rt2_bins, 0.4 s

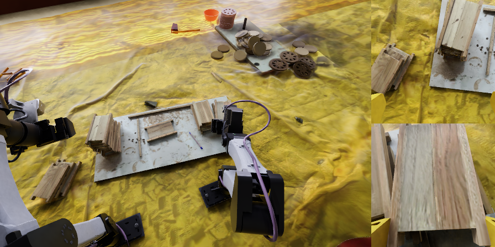R 248 -348 71, 69 -32 -65, -42 -91 -1, 79. L 279 268 297, 45 -3 -89, -1 -100 3, 94. Camera -114 -28 740, 53 -18 -83, -36 -93 -3

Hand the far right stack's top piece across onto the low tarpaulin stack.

0 125 131 150 130 134 130 155 127 119 125 128 126 108 0
